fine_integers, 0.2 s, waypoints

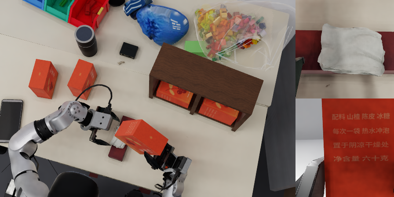R 246 -126 236, 20 59 79, 98 -19 -10, 49. L 279 16 84, -3 -74 -67, -100 3 2, 81. Camera 42 -174 1392, 28 8 -96, 30 -95 0
24557,-12593,23646,-6464,-3877,-16513,4871,27916,1558,8375,17015,-17343,7358,8099

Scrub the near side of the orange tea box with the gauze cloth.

24882,-12809,24037,-5996,-3339,-16561,662,27999,1525,8509,17032,-17352,7436,8146
